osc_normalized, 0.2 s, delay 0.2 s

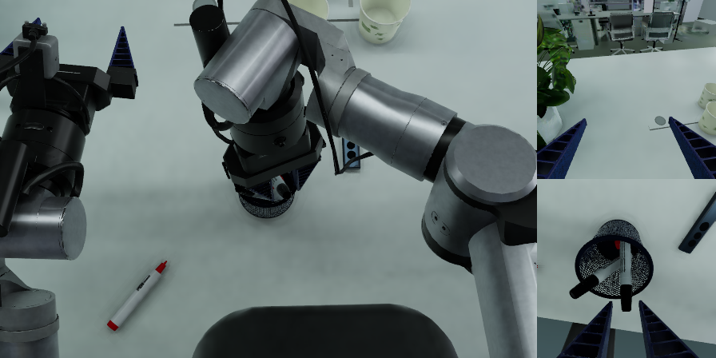R 352 -22 122, -20 -8 -98, 35 -94 0, 35. L 535 226 234, 95 -13 -27, -14 -99 0, 103. Camera 114 6 1129, 24 -1 -97, -3 -100 0

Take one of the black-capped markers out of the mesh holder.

[-0.002, -0.004, -0.003, 0.004, 0.001, -0.003, 1.00, 0.000, 0.000, 0.000, 0.000, 0.000, 0.000, -1.00]
